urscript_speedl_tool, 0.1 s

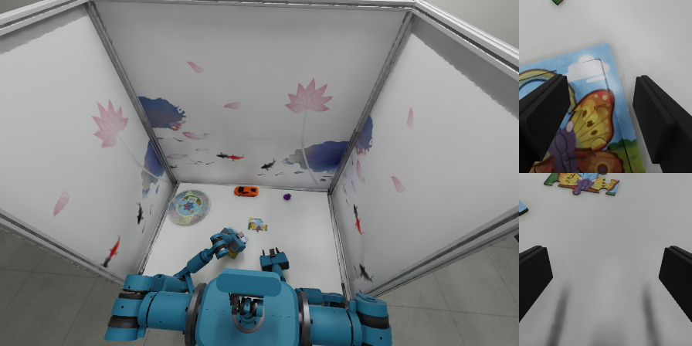R 80 1235 452, -13 63 77, 99 -1 17, 72. L -94 1251 520, 35 88 31, 66 1 -75, 44. Camera 1294, 1 76 65, 100 -1 0

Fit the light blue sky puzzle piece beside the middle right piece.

speedl(in_tool([0.000, 0.000, 0.000, 0.00, 0.00, 0.00]), a=5) # right
rq_move(0) # right
speedl(in_tool([-0.016, 0.004, -0.004, 0.05, 0.00, -0.11]), a=5) # left
rq_move(100) # left
